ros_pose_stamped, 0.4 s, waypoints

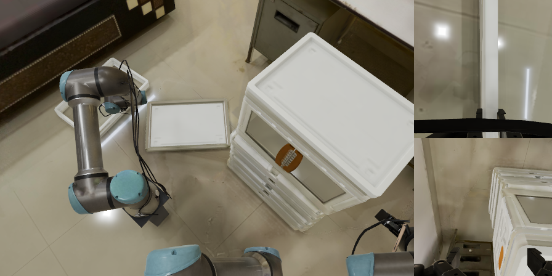R 378 -371 837, 49 -1 -87, 1 100 0, 87. L 303 933 60, -1 10 -99, -8 99 10, 21. Camera -7 -60 1572, 31 27 -91, 66 -75 0
right_pose: {position: {x: 0.3780, y: -0.3712, z: 0.8372}, orientation: {x: 0.006, y: 0.967, z: -0.003, w: 0.255}}
right_gripper: {position: 0.0870}
left_pose: {position: {x: 0.3028, y: 0.9326, z: 0.0602}, orientation: {x: 0.041, y: -0.998, z: -0.052, w: 0.003}}
left_gripper: {position: 0.0211}

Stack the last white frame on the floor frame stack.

right_gripper: {position: 0.0871}
left_pose: {position: {x: 0.3027, y: 0.9331, z: 0.0598}, orientation: {x: 0.041, y: -0.998, z: -0.052, w: 0.002}}
left_gripper: {position: 0.0438}
